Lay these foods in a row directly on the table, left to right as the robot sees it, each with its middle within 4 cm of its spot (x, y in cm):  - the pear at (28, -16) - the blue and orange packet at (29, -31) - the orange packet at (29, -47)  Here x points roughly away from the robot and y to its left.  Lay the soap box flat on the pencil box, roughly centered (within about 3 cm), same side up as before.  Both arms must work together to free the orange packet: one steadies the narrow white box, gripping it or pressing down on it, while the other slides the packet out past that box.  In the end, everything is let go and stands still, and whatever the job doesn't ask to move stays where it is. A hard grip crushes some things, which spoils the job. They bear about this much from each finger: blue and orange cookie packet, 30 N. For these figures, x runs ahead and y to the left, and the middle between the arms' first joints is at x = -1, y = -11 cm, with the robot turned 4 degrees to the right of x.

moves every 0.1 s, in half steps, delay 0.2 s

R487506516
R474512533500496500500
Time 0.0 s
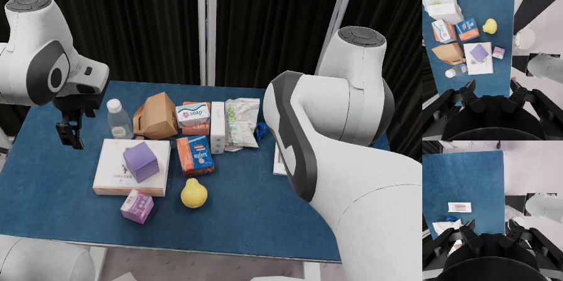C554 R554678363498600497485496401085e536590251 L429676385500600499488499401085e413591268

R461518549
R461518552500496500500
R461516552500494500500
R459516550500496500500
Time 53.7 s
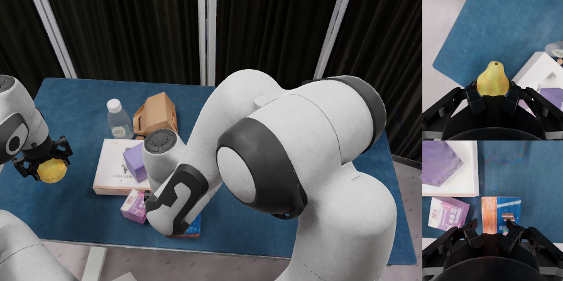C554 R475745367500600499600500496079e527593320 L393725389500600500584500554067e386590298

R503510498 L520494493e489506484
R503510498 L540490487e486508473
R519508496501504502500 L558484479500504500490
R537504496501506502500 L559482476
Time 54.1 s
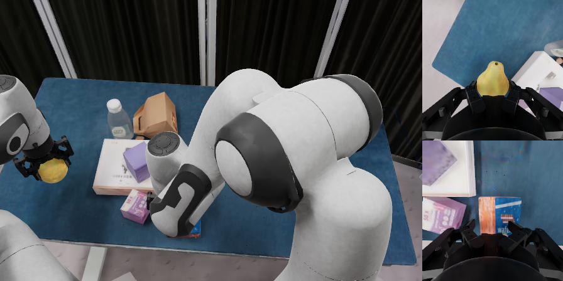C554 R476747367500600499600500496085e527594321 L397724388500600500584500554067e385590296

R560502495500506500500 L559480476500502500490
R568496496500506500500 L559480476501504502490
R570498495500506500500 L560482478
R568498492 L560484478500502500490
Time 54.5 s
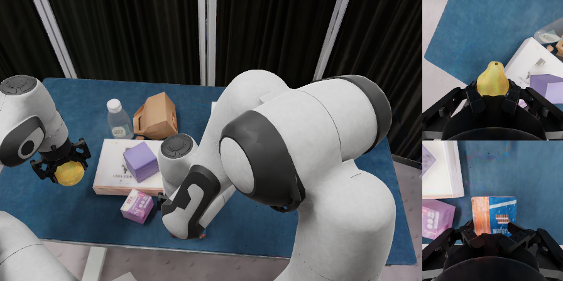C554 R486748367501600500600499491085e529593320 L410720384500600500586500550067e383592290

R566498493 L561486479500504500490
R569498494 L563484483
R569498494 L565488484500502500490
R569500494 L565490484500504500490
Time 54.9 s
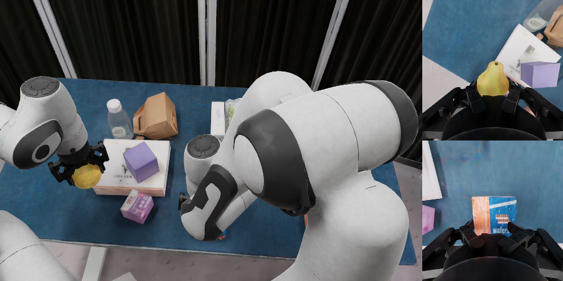C554 R500748366501600500599499489085e534591317 L423718380500600500588500548067e382593289

R569500494 L563492485
R569498494 L564492487500504500490
R569498494 L565496491
R569498494 L564498494501504502490
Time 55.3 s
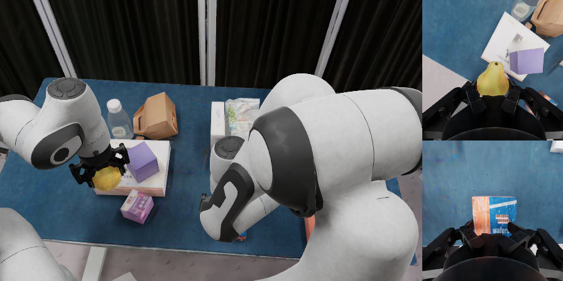C554 R514748365500600499599500489085e538589315 L437716377501600500589500545067e382592292

R567500495 L565500496
R569500494501498502500 L567500495500502500490
R560498495 L564502494500504500490
R550498494 L563504493
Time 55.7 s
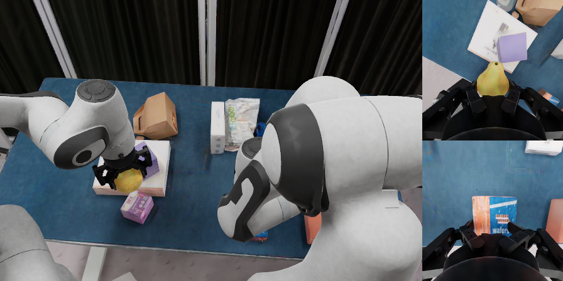C554 R528748364500600500600500490085e542588313 L451716376500600500590500543067e387590300

R524498496 L564506487501504502490
R506498498 L564508487
R499476498 L562510488500502500490e557484526
R499454498 L563512485500504500490e562486523
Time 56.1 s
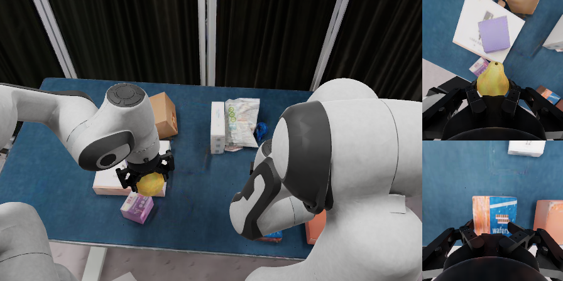C554 R534748363500600500600500490085e542587309 L465717373500600500592500540067e395587307

R509432496 L561516482
R513430494 L559518480500504500490
R529438499 L558520482
R542446505 L559522480500502500490
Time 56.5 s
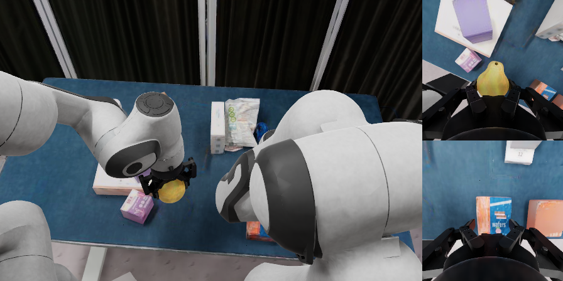C554 R535736364500600500600500490085e535584296 L478721369500600500593500537067e408584312

R553454509 L558526479500502500490
R551454513 L555530481500504500490
R554456514 L547540484
R555456513 L545546488
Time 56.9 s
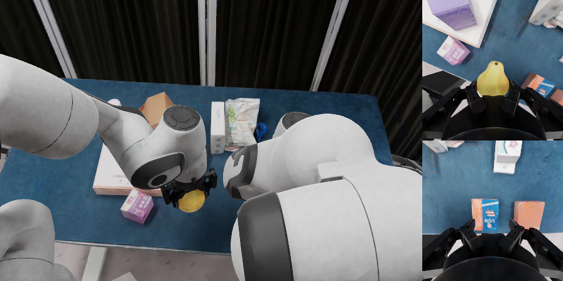C554 R544725366500600500600500490085e531584282 L490726365500600500594500534067e422584315

R555458513 L538554491
R554458514 L533556492
R554458514 L519550496
R554456514 L513538498
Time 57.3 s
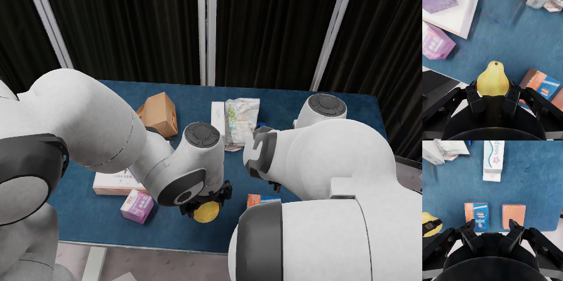C554 R556716369500600500600500490085e531584278 L497738363500600500594500534067e439587316

R552458512 L506528501
R547460511 L503524500
R525478504 L500514500
R507494500 L502504499
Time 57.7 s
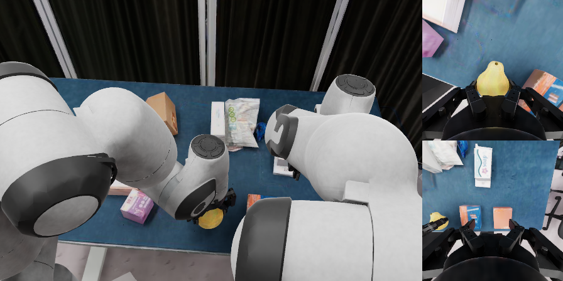C554 R567708373500600500600500490085e531584277 L499745363500600500594500534067e450591316

R497504495 L502498499500502500518
L500498497500502500518
L500498497498500501518
L499498498498500501510
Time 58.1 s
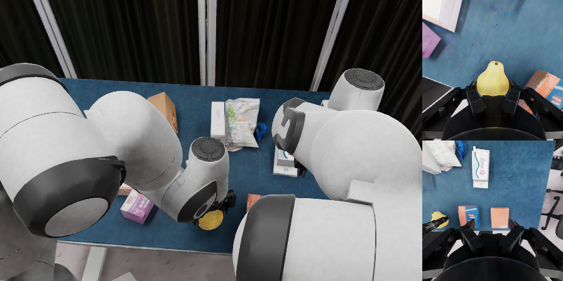C554 R567707373500600500600500490085e531584277 L499746363500600501594500533075e452591316

L500480500
L500464500
L499446496
L495442493
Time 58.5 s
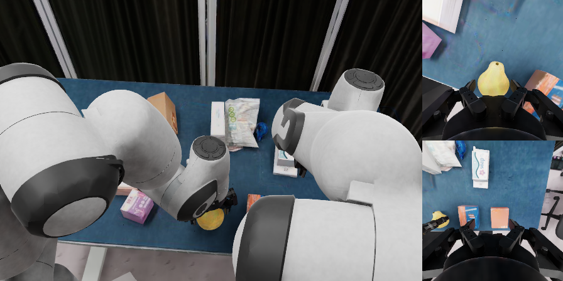C554 R567707372500600500600500490085e531584277 L499742363499600500594500533085e448590316

L495442496
L496440498
L496446498
L496456498
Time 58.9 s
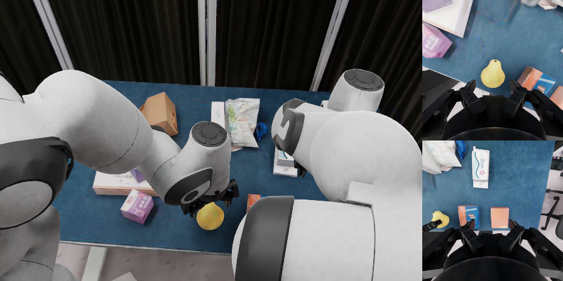C554 R567707372500600500600500490085e531584277 L499730363500600500594500533085e435586315

L496466498
L497480500
L497482500
L497482500
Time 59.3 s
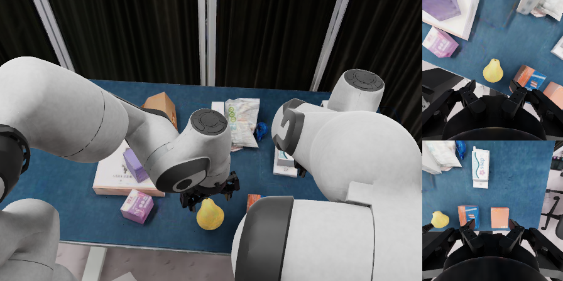C554 R567707372500600500600500490085e531584277 L499723362500600500594500533085e425584315

L499478498
L497480500
L496484501
L496484498
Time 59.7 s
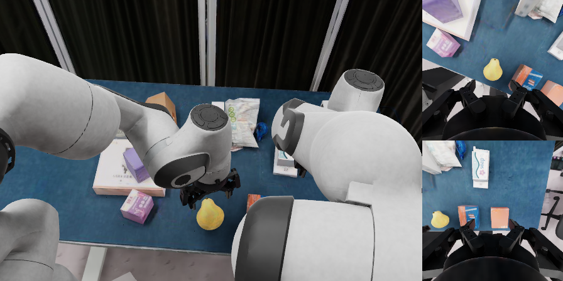C554 R567707372500600500600500490085e531584277 L499720363500600500594500533085e422584315

L496482498
L497488500
L497494500
hold
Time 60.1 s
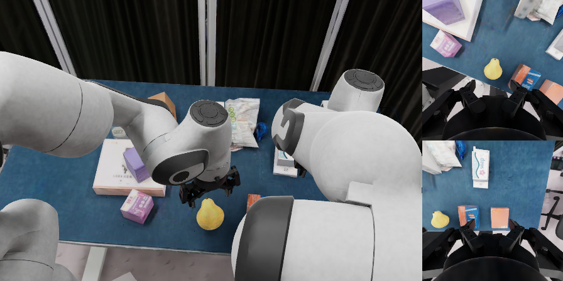C554 R567707372500600500600500490085e531584277 L499717363500600500594500533085e419584315

hold
hold
hold
hold
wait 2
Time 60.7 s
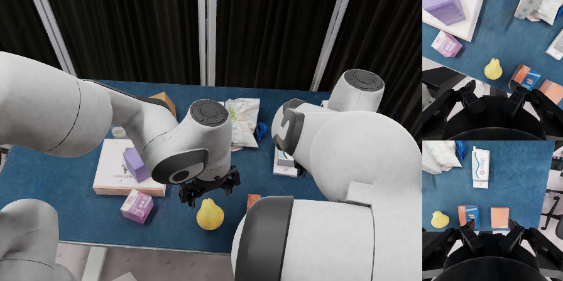C554 R567707372500600500600500490085e531584277 L499717362499600500594501533085e419584315

hold
hold
hold
hold
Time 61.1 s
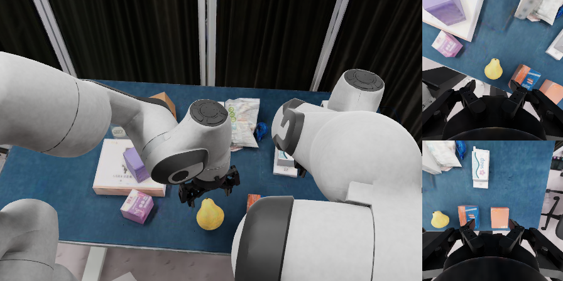C554 R567707372500600500600500490085e531584277 L499717362499600500594501533085e419584315

hold
hold
hold
hold
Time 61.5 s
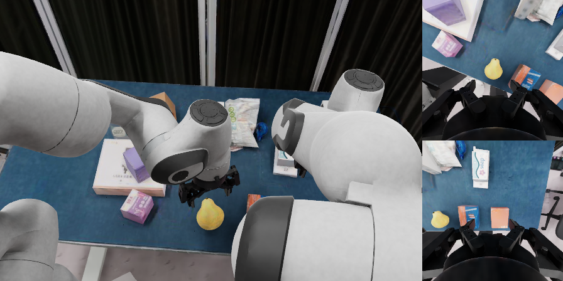C554 R567707372500600500600500490085e531584277 L499717362499600500594501533085e419584315

hold
hold
hold
hold
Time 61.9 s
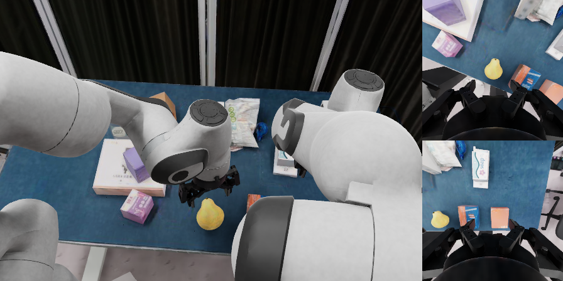C554 R567707372500600500600500490085e531584277 L499717362499600500594501533085e418584315

done
